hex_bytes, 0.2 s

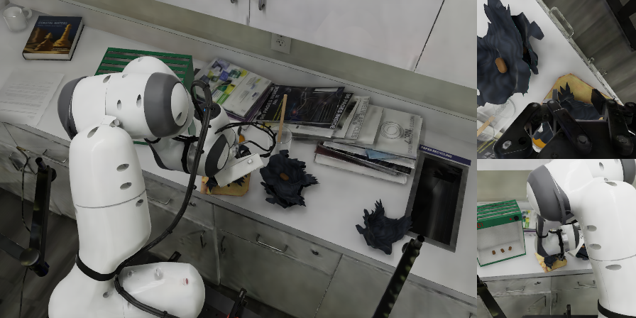R -8 1129 764, 21 97 8, -88 22 -42, 56. Camera 1227, 0 80 60, 100 0 0

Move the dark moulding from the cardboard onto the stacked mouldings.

7F47FD8047FF7EE7FE5C0
